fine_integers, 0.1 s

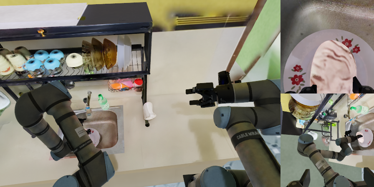R 287 -221 766, 26 90 -37, 5 -39 -92, 87. L 485 461 110, 25 7 -97, 27 -96 0, 55. Camera -124 -4 1261, 67 -2 -74, -6 -100 -3
28740,-22102,76612,-19522,1183,-2871,8731,48530,46140,11007,-30524,-4124,-3970,5478

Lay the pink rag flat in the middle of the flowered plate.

28737,-22100,76617,-19521,1182,-2879,8760,48433,46133,8410,-30531,-4130,-3947,1441
